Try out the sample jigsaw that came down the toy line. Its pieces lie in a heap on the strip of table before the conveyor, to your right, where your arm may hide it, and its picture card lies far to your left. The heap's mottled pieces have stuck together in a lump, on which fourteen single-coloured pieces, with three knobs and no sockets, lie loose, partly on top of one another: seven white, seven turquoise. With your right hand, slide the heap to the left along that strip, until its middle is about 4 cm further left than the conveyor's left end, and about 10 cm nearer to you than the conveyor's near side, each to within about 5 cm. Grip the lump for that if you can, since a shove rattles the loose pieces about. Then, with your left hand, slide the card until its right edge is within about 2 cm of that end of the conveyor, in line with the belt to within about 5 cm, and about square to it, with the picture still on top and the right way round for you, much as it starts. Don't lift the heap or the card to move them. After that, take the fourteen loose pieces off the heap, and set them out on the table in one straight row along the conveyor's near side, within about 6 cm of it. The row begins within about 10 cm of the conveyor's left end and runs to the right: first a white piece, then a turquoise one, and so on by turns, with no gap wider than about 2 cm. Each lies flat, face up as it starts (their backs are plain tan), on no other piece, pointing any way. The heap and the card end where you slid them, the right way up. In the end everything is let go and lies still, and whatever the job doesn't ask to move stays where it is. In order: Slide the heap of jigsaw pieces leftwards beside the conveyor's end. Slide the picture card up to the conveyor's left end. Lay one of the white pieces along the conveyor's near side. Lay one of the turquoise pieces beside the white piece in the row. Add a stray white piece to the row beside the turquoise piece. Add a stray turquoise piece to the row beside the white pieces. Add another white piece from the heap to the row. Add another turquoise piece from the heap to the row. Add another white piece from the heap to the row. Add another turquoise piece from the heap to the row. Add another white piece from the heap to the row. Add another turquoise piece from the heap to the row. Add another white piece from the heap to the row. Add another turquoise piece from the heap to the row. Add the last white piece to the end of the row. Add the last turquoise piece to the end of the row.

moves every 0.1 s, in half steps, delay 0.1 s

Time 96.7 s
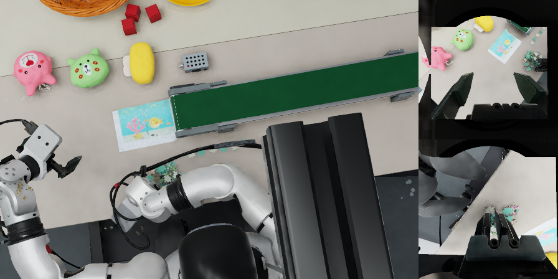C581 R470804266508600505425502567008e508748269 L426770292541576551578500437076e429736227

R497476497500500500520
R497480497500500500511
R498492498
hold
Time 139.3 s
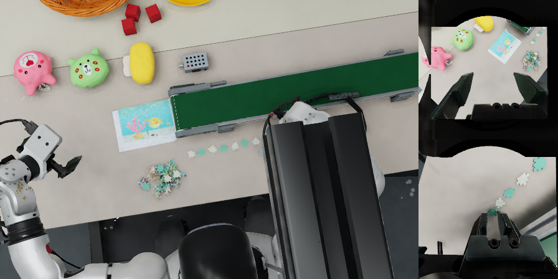C581 R547804303501600499422501563017e573737272 L426770292541576551578500437076e429736227

R508510500
R506508499
R504506499
R505504497
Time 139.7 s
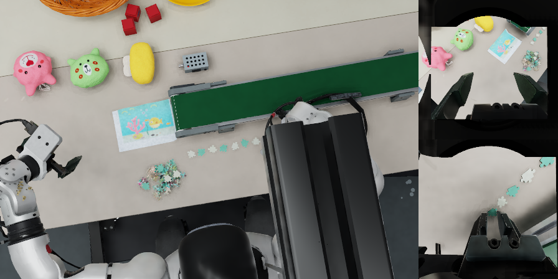C581 R548805303500600500422501562017e573738272 L426770292541576551578500437076e429736227

R505504497
R505504497
R504502499500500500514
R504500501500500500512
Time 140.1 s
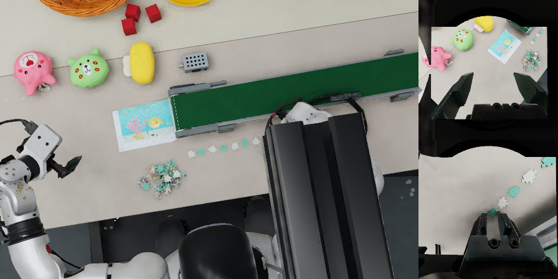C581 R548806303500600499422501562020e573738272 L426770292541576551578500437076e429736227

R504500501500500500506
hold
hold
hold
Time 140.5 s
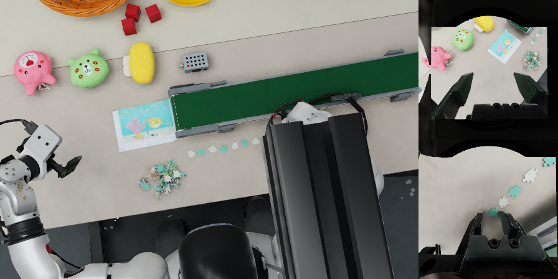C581 R549806303500600499422501562029e573738272 L426770292541576551578500437076e429736227

R497488497502498500500
R493478496502494500500
R460468487508480500500
R429464478514468501500
R392474459518462502500
